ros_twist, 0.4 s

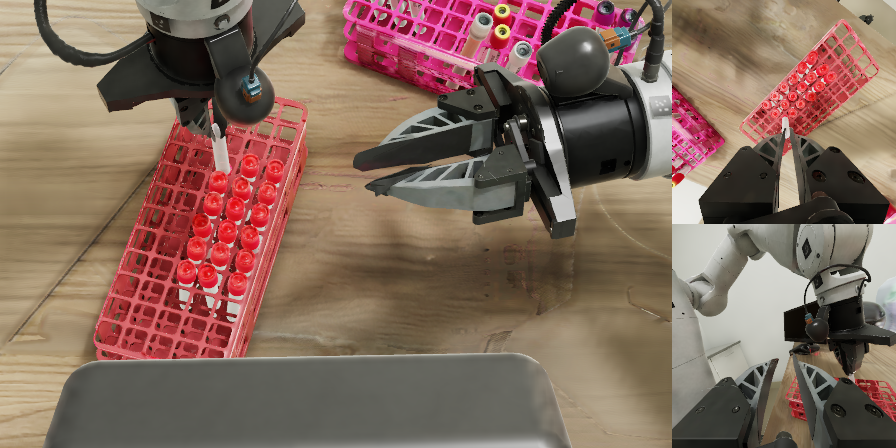R 337 -43 242, -22 97 0, 93 22 -29, 26. L 438 71 129, 0 0 -100, -50 87 0, 9. Camera 6 -4 842, 44 -2 -90, -1 -100 1

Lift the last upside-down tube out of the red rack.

right_twist: {linear: {x: 0.000, y: 0.000, z: 0.000}, angular: {x: 0.00, y: 0.00, z: 0.00}}
right_gripper: {position: 0.025}
left_twist: {linear: {x: 0.000, y: -0.001, z: 0.023}, angular: {x: 0.00, y: 0.00, z: 0.00}}
left_gripper: {position: 0.000}
